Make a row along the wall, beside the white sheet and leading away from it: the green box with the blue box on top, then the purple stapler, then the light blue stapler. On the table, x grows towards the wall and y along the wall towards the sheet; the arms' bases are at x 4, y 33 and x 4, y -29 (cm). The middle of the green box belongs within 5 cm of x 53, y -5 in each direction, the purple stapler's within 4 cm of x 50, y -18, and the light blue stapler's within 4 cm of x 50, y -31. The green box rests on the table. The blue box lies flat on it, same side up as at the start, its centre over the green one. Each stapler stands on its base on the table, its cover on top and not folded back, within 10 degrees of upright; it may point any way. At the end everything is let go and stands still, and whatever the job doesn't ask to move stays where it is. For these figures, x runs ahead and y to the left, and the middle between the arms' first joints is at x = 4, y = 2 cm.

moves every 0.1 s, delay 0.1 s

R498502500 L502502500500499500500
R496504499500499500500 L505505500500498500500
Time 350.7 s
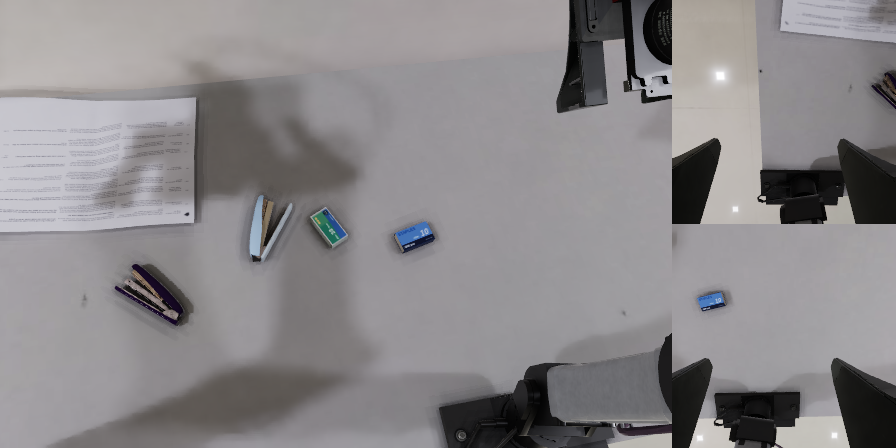C566 R575607336493589546598499518087 L400609304492589544598500519087

R490510498501498500500 L512512499499495499500
R484512498503497501500 L518516499500492499500
R478514494504496502500 L524519497501488500500
R475514492505496502500 L527521495501484500500
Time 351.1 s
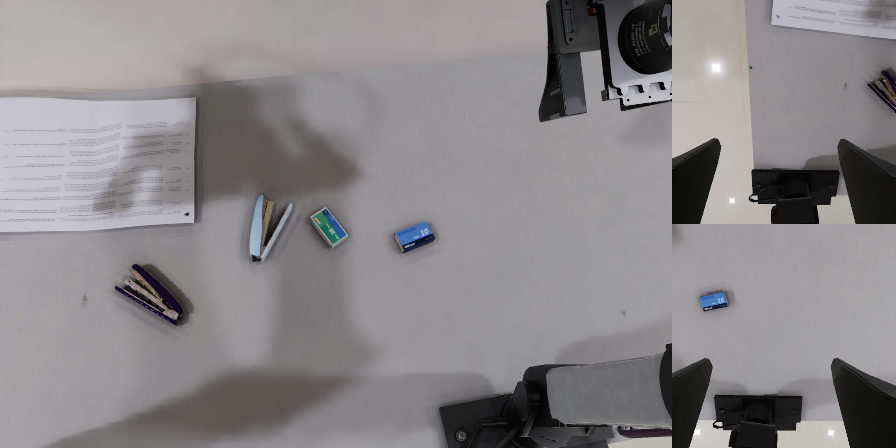C566 R570613337490588546597500523087 L407617305491591541597499522087

R479511492505497502500 L522517495501484500500
R478513492504497502493 L521519496501482500500
R477516493505497502493 L522522497501481500500
R475517493504497502500 L523523496501481500500
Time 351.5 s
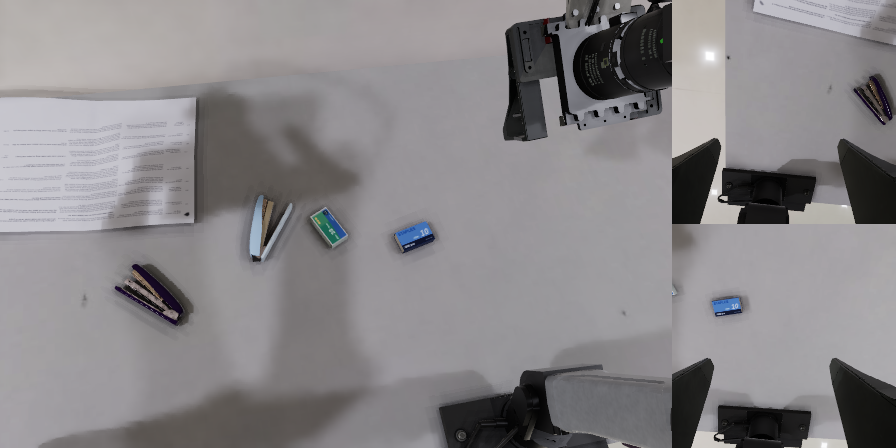C566 R563619336486587547596500528081 L415624304487592537594500533087

R474518492504497502500 L523523497501480500495
R473520493505497502500 L524524498502480500495
R473520492505497502500 L524523498502480500500
R473521492505497502493 L524524498502480500500
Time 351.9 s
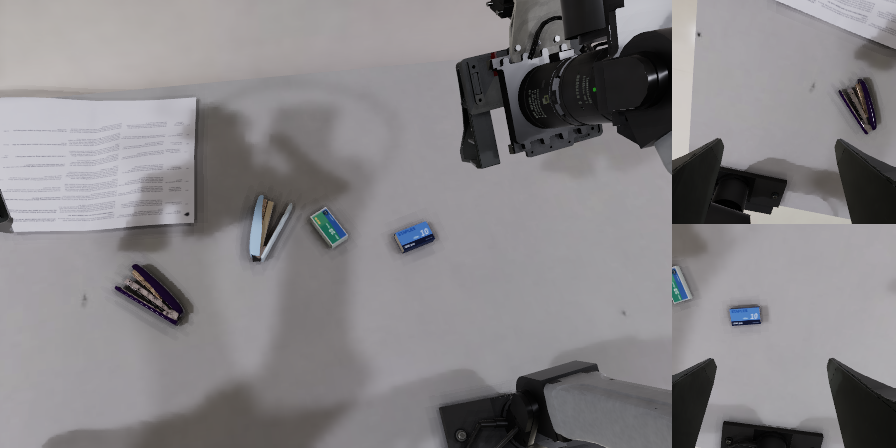C566 R552629334481585549593500536080 L425635303482593531588501547083

R472522493505497502493 L524524499503479500500
R471523492504497502500 L524526500502479499500
R471523492504497502500 L524528501501479499500
R471523493505496503500 L525530501501479500500
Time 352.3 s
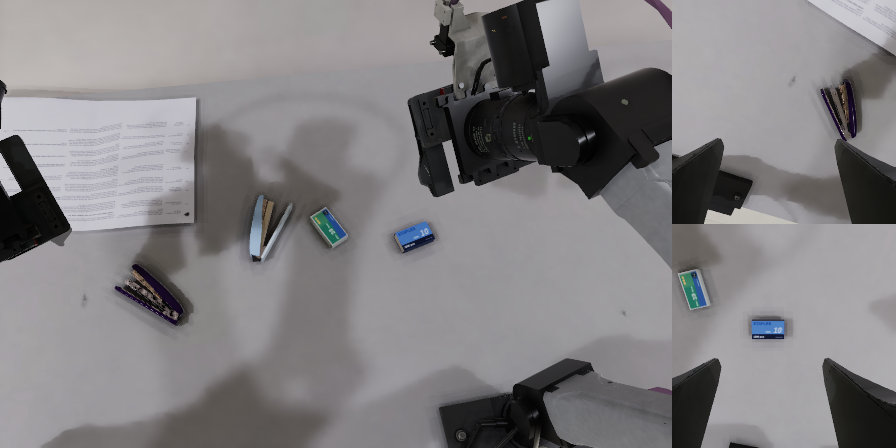C566 R541639332476583551590500543074 L435644302478594527580501561083

R472523494505496503500 L526531501500480500500
R482514495503498502500 L517521501501484500500
R481514495503498502493 L515521503502484500500
R476518497505498502493 L517523503502485500500
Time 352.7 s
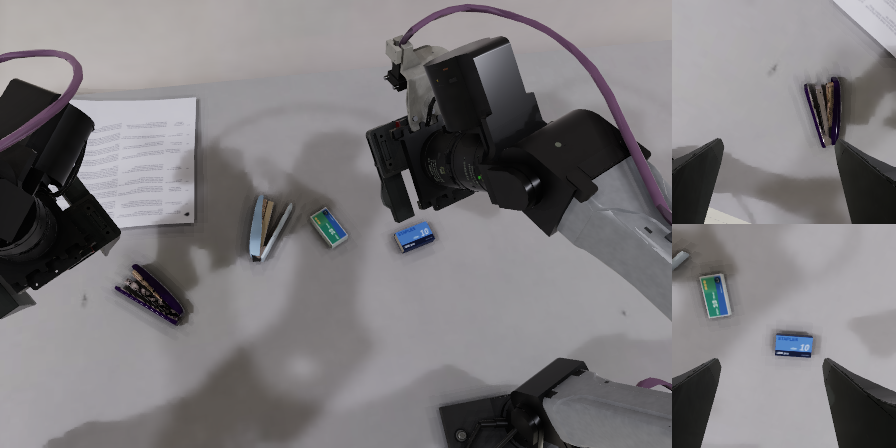C566 R534645331471580552588501547072 L441650302476594523571501570083

R471526494504496502500 L521529502501485501500
R482521494 L514523501500488501500
R483524496501499500500 L512522503501489501500
R478525498502498501500 L512524506502490501500
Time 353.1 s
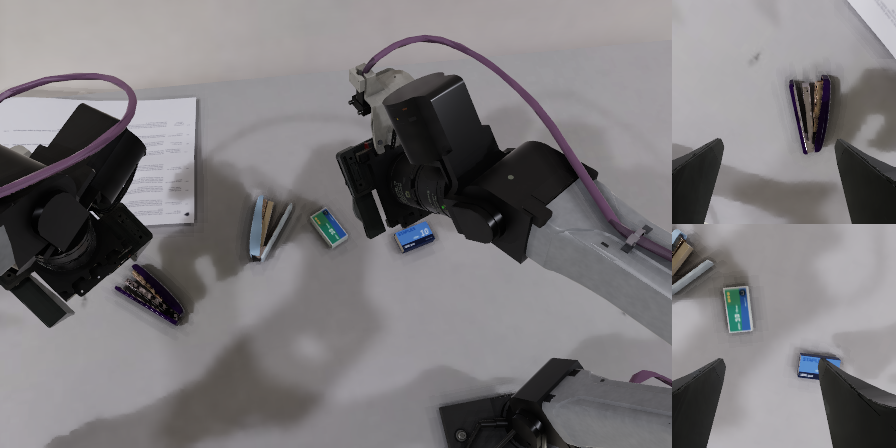C566 R524653329466577554585501553068 L448659302474595520563501578083

R475529497502497500500 L513528505501491501500
R479531497501497499495 L508527504500492501495
R483528499501498500495 L504521504501494501495
R487524500 L503517503501496501500
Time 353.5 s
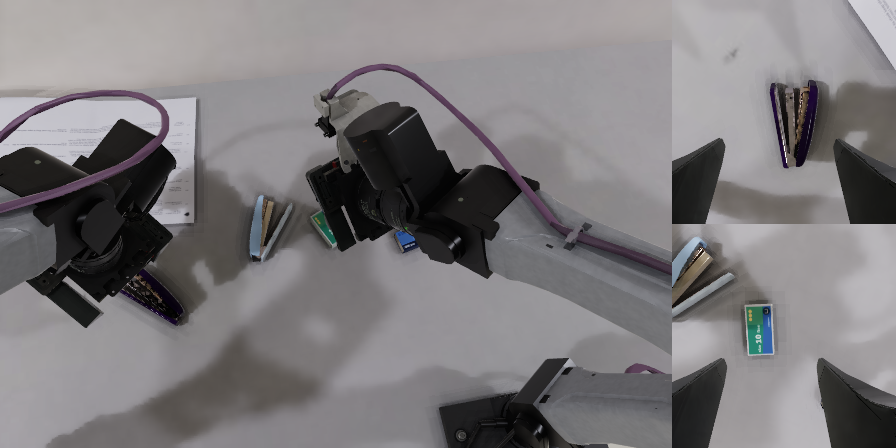C566 R517662329463576554582500557063 L451667304473595518558501582078

R491520499 L502513502
R493516500 L501511501
R495513501501501500500 L500508501
R496512501 L500507501
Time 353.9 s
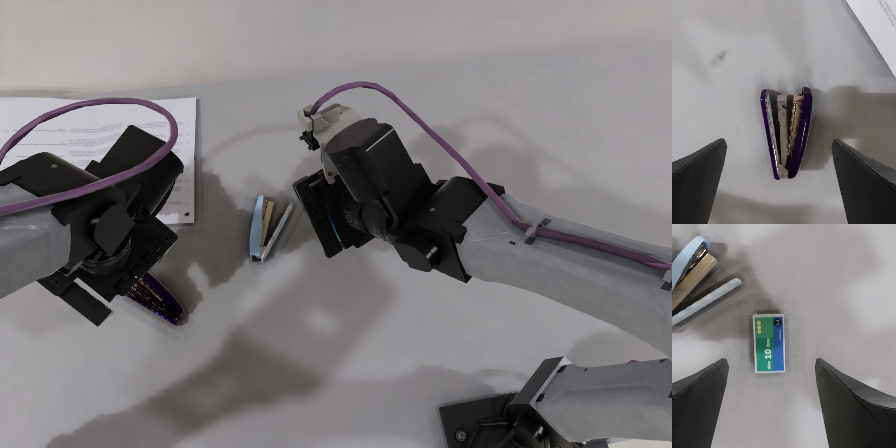C566 R514667330463576554582500557063 L452669305473595518557501582078

R497511500 L500507500
R497510500 L499507500
R498508500 L499506500
R498508500 L499504500
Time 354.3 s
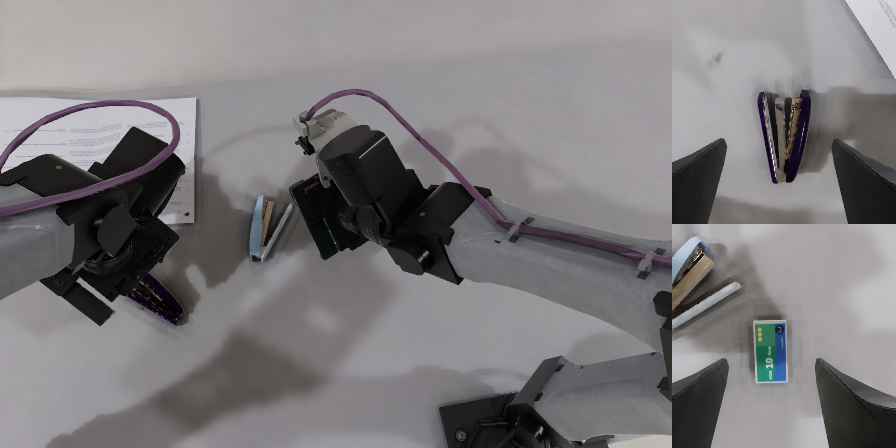C566 R514670330463576554582500557063 L452670305473595518557501582078

R498508501 L499504499
R498507500 L499503500
R499505500 L499503500
R499503499 L499503500
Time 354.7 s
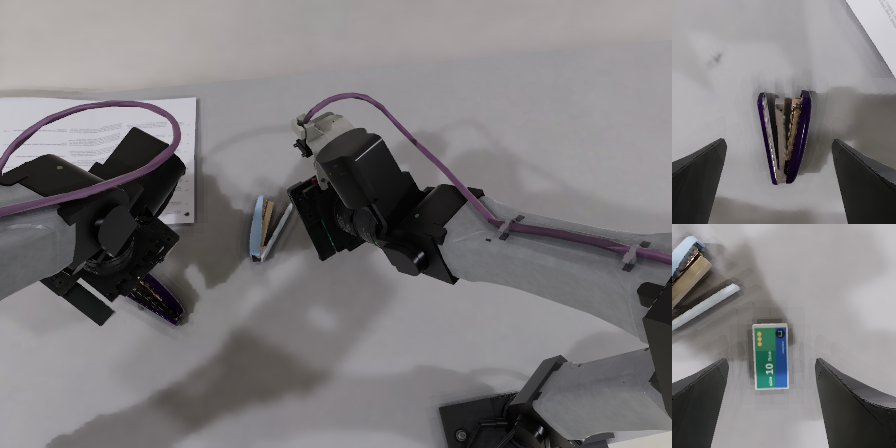C566 R513672330463576554582500557063 L452670305473595518557501582078

R499502500 L499503500
R499502499 L499503500
L499503499
L499502499
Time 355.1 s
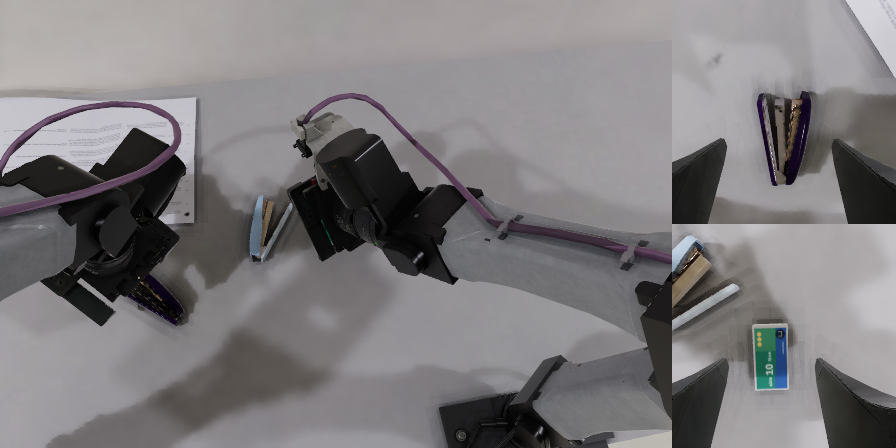C566 R513672330463576554582500557063 L452671305472595518556501583078

hold
hold
hold
hold
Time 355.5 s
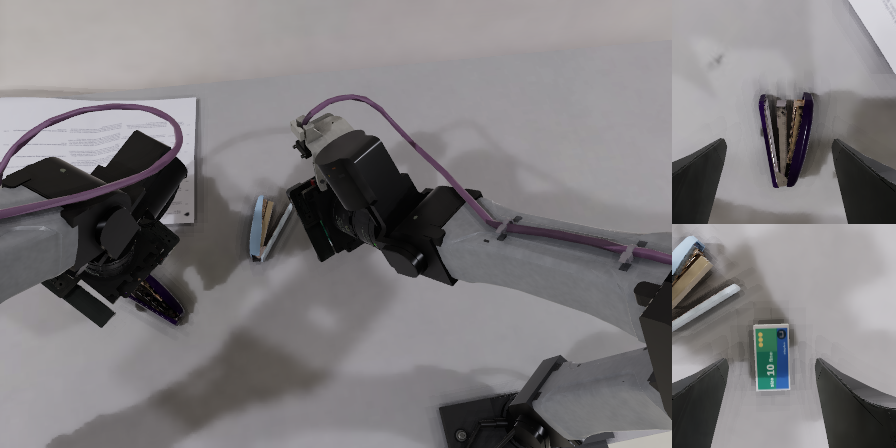C566 R513672330463576554582500557063 L452671305472594518556501583078

hold
hold
hold
R500504500
R501507499500499500500
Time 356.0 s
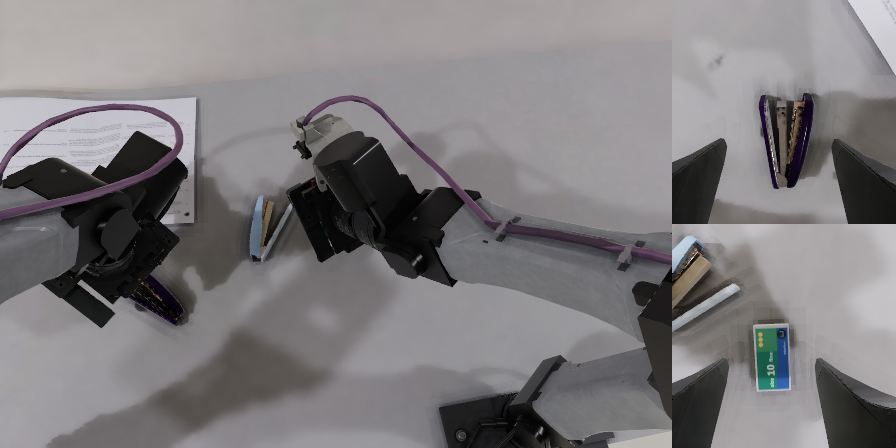C566 R513673330463575555583500556063 L452671305472594518556501583078

R502511497
R502512497
R502511497499498500500
R502510497
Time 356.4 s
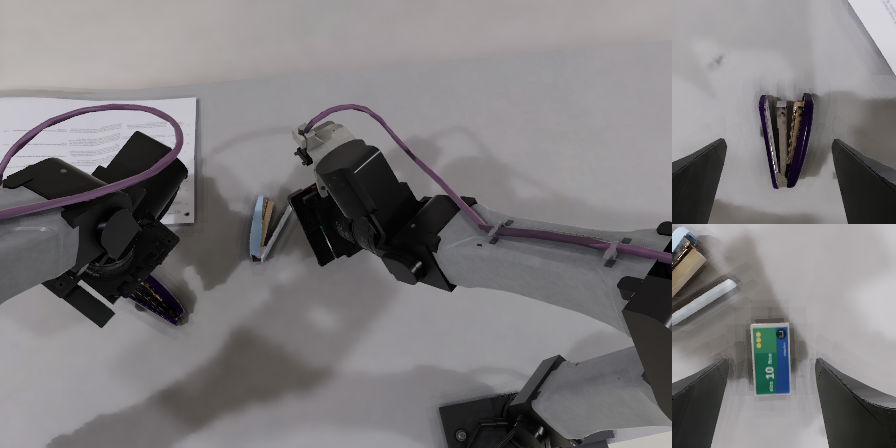C566 R514676330463575555583500556063 L452671305472594518556501583078

R501506498
R500506498
R500506499
R501508498
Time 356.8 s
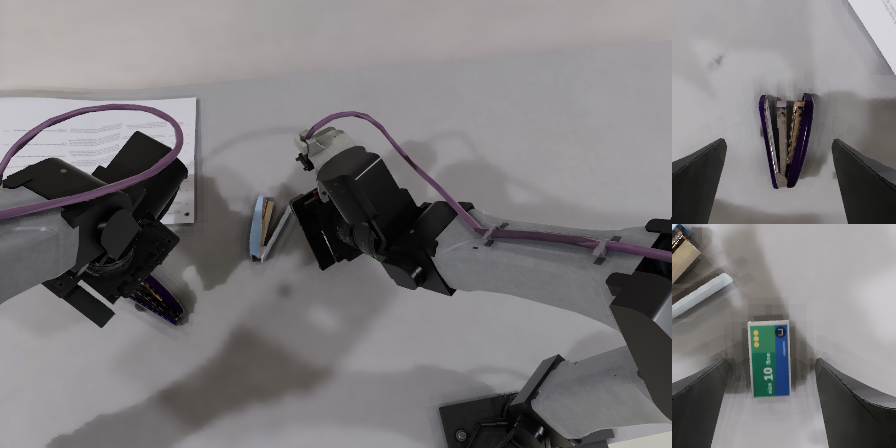C566 R514677330462574555583500556063 L452671305472594518556501583078

R502507497499498499500
R503506496498498498500
R503506495497498498500
R503506495497498498500
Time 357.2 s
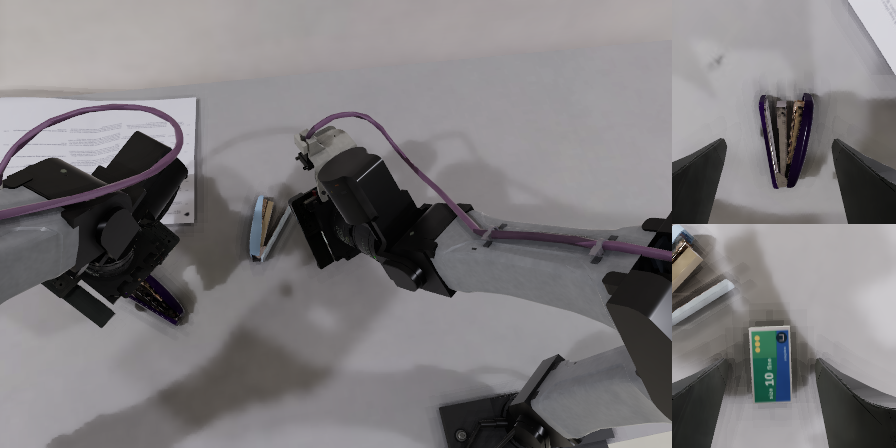C566 R513677330462574556583500556063 L452671305472594518556501583078

R503505495498498498500
R503505495498498498500
R503506495497498498500
R503506495497498498500
R503506495498498498500
R503505495498498498500
R503506495497498498500
R503506495497498498500
R503506495498498498500
R503506495498498498500
R503506495497498498500
R503506495497498498500
R503506495498498498500
R503506495498498498500
R503506495497498498500
R503506495497498498500
R503506495498498498500
R503506495498498498500
R503506495497498498500
R503506495497498498500
R503505495498498498500
R503506495498498498500
R503506495497498498500
R503506495497498498460
R503506495498498498460
R503506495498498498460
R503506495497497498473
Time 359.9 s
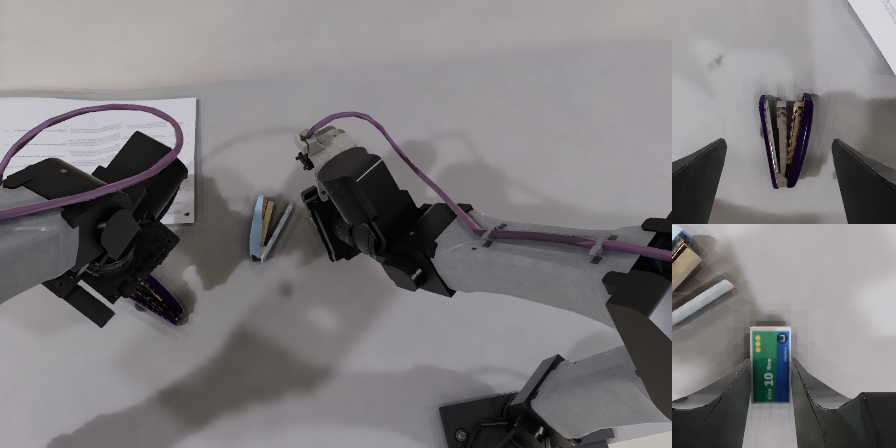C566 R513677330462573556583500556027 L452671305472594518556501583078

R503506495497497498474
R503505495497497498474
R503505495497498498490
R503505495498498498490
R503505495498498498490
R503506495497498498490
R503506495497497498490
R503505495497497498490
R503506495497498498490
R503506495497498498490
R503505495497498498490
R503505495497498498490
R503505495498498498490
R503505495497498498490
R503506495497498498490
R502505495497497498490
R503505495497497498490
R503505495497498498490
R503505495497498498490
R503505495498498498490
R503505495497498498490
R503506495497498498490
R503505495497497498490
R503506495497497498490
R503505495497498498490
R503505495497498498490
R503505495498498498490
R503505495497498498490
R503502495497498498490
R502499496497497498490
R501490498497497498490
R500481500498498499490
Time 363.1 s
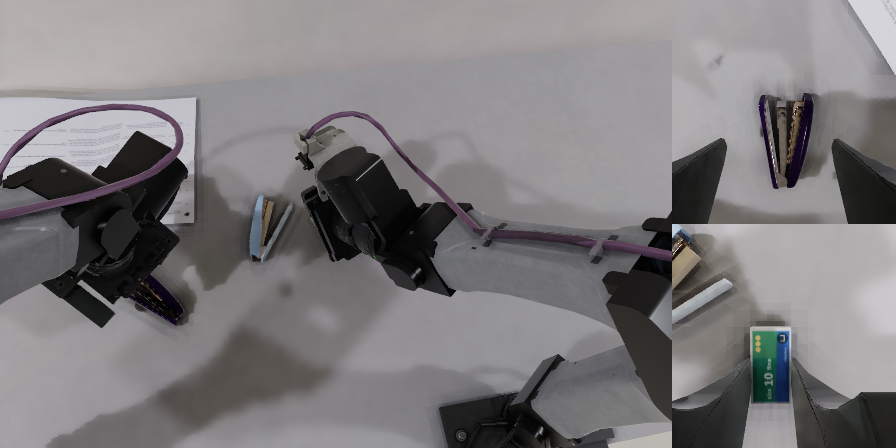C566 R514677330464576554583499556027 L452671305472594518556501583078

R496468506499497500490
R491455513501495502490
R481448526504491505490
R477447536506487507490
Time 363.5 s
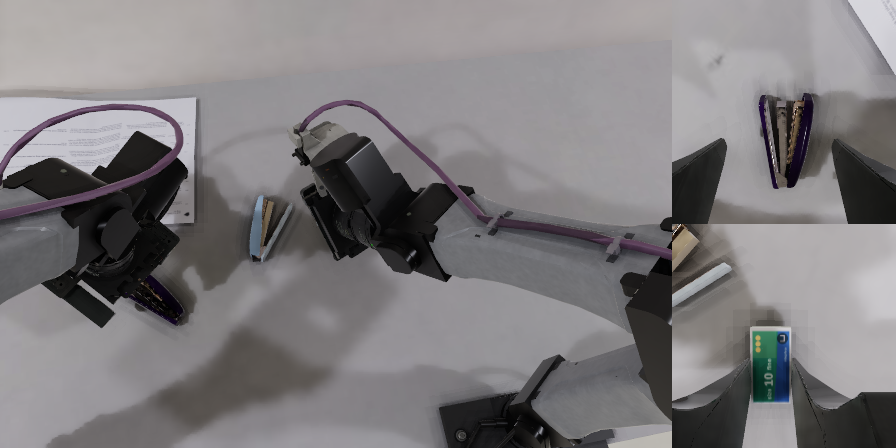C566 R513669332464579551581499559027 L452671305472594518556501583078

R477461541505482506490
R477478541503478504490
R483491528501480502490
R482494527501478502490
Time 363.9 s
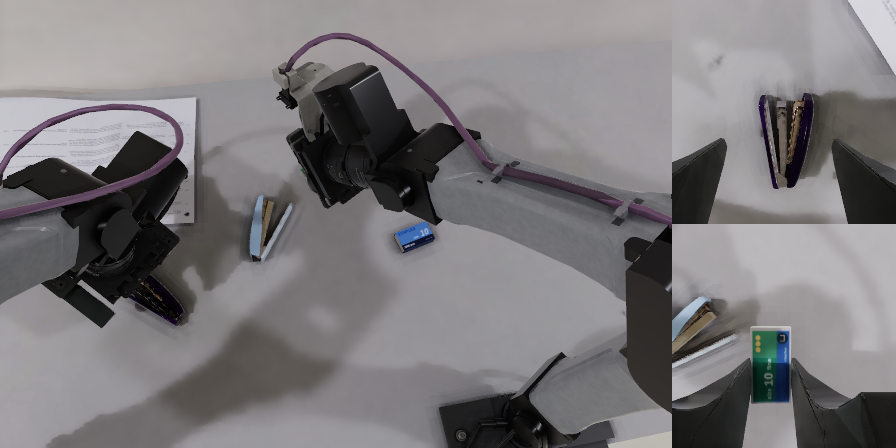C566 R508665344455577546572500570027 L452671305472594518556501583078

R479491532502476503490
R481489530502479503490
R481491530502478503490
R478490533502476504490
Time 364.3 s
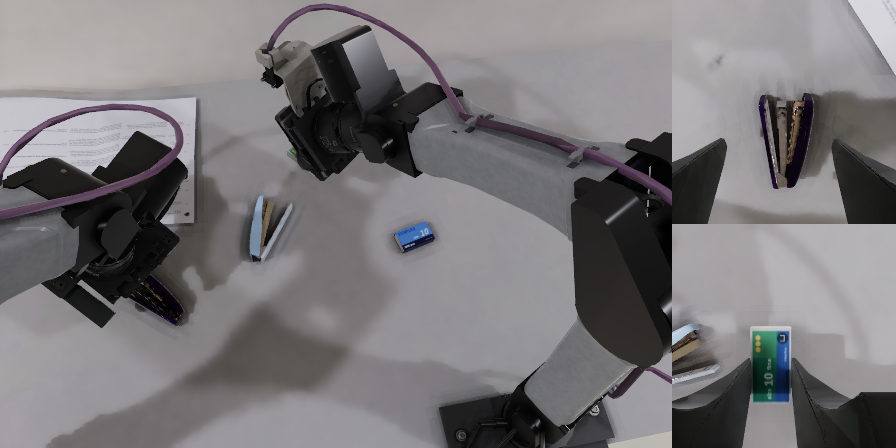C566 R504666352449577538560501580027 L452671305472594518556501583078

R477492538503476505490
R480494536503477505490
R482499530503480504490
R483502526504483505490
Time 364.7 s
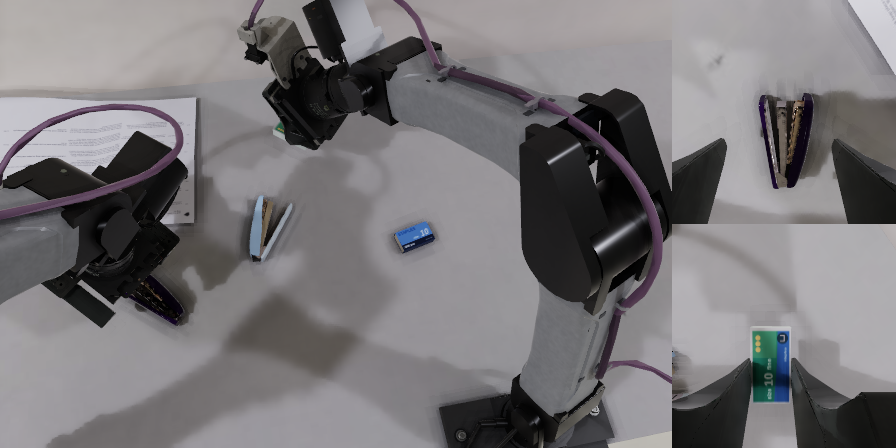C566 R498668364441577526543502590027 L452671305472594518556501583078

R487508520503487504490
R490510515502490504490
R493505512502493504490
R494502511503495504490
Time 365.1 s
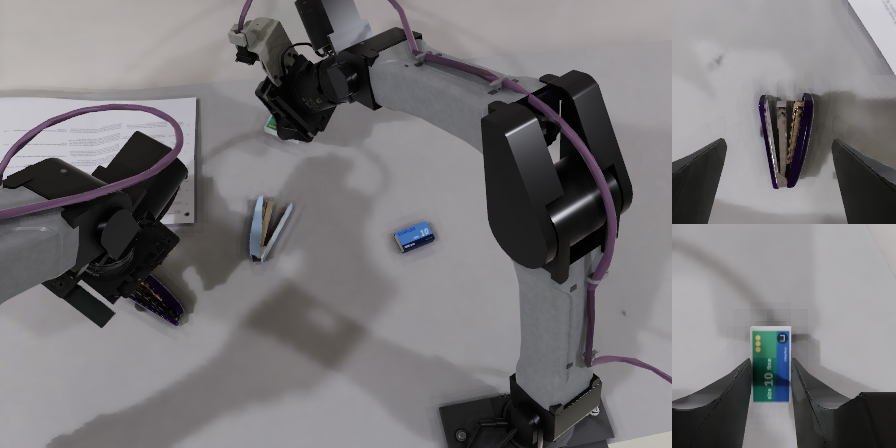C566 R496675367440577522537503593027 L452671305472594518556501583078

R494499511503496504490
R495500510503496504490
R496501509502497504490
R497498507502497504490
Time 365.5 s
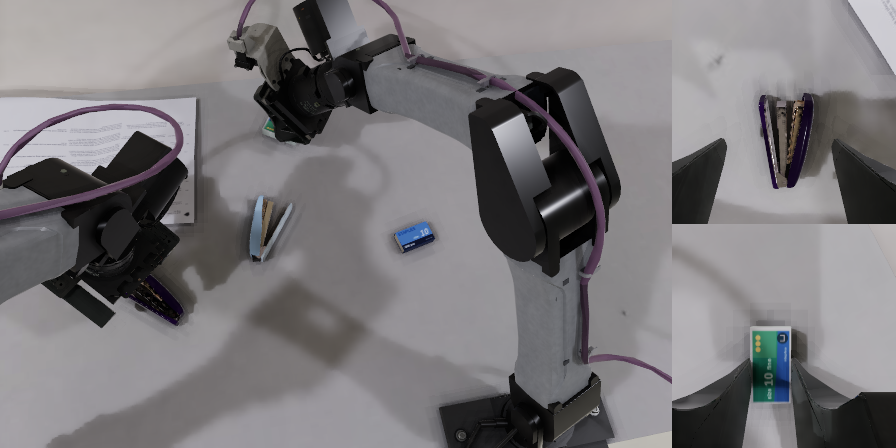C566 R495677368439576523536501593027 L452671305472594518556501583078

R498499506501497503490
R499502504500497503490
R500503504500497502490
R500504503500497502490
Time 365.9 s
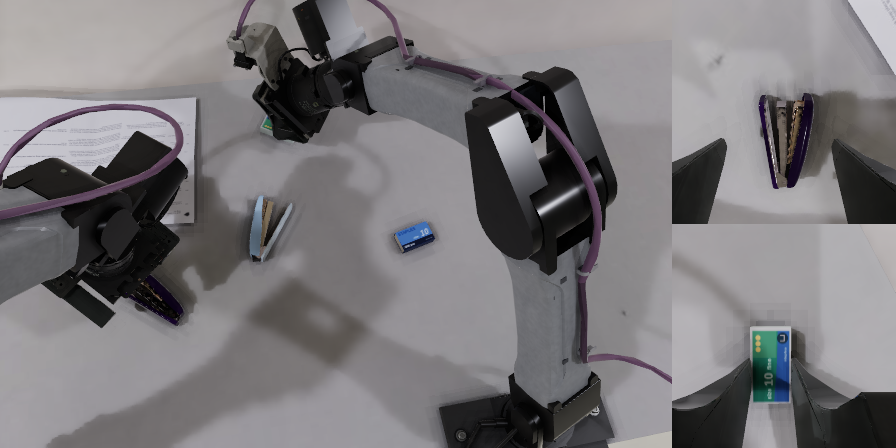C566 R494677369438575523536501593027 L452671305472594518556501583078

R501505503500497502490
R501505502
R502505501
R502505500
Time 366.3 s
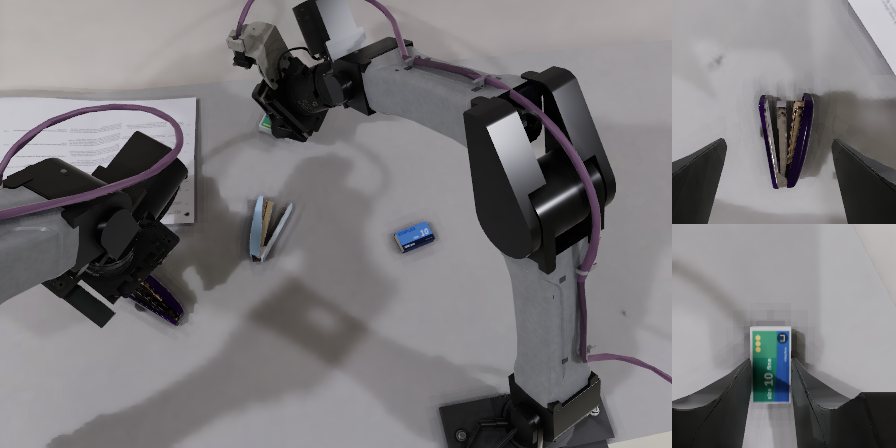C566 R494677370437574524536500593027 L452671305472594518556501583078

R502505500
R502505500
R502505500
R502505500
R502505500
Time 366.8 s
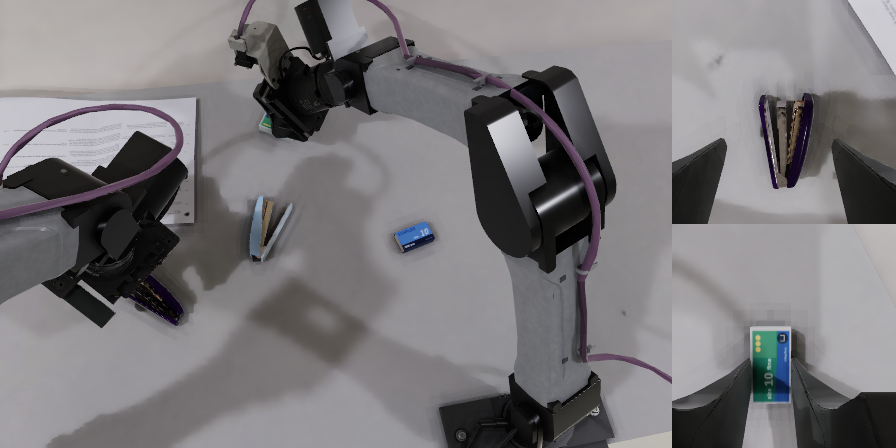C566 R494677370435573523534501594027 L452671305472594518556501583078

R502505500
R502505500
R502505500
R502505500
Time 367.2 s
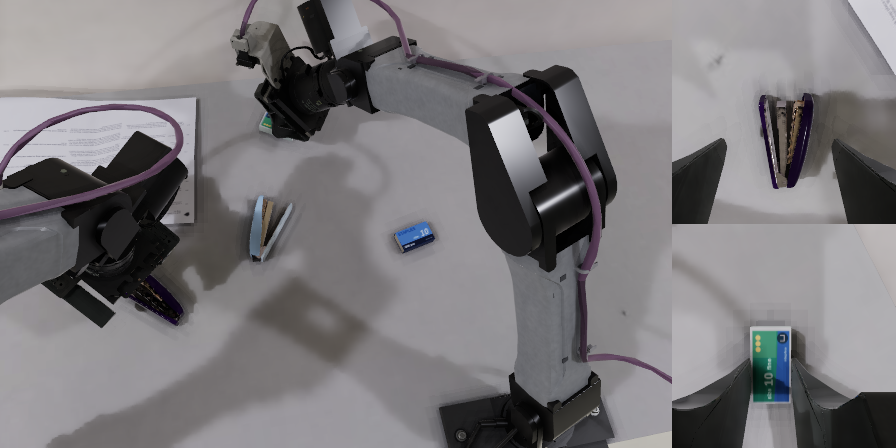C566 R494677370435572522533501594027 L452671305472594518556501583078

R502505500
R502504500499501498540
R502504500499501498540
R502504501499501498540
R500500500500500500514
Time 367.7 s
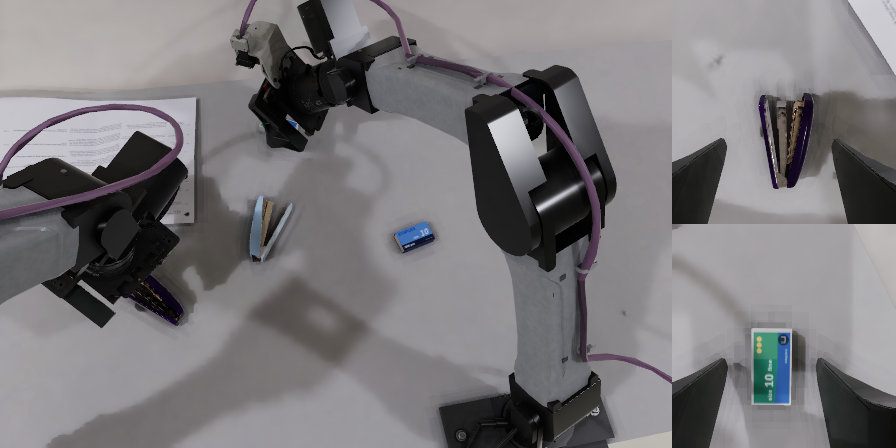C566 R493677370434572521532501595072 L452671305472594518556501583078

R500500500500500500510
hold
hold
hold
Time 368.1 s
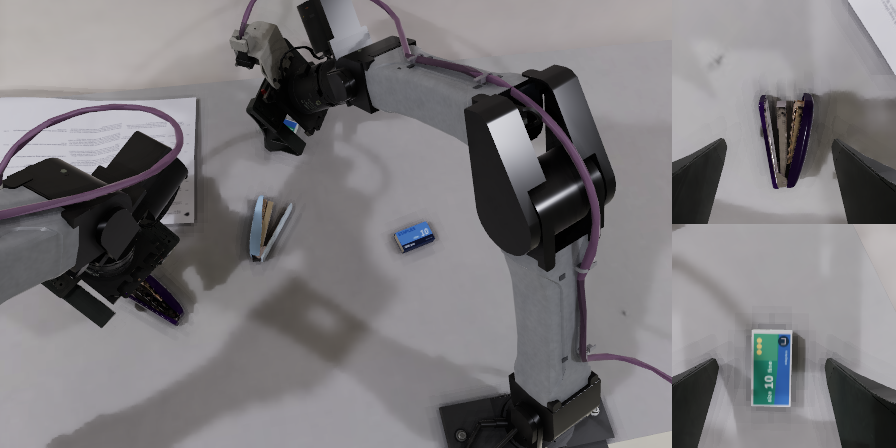C566 R493677370434572521531501595078 L452671305472594518556501583078

R500498500
R499496502
R498490504
R496484506
R496472507
R497460507
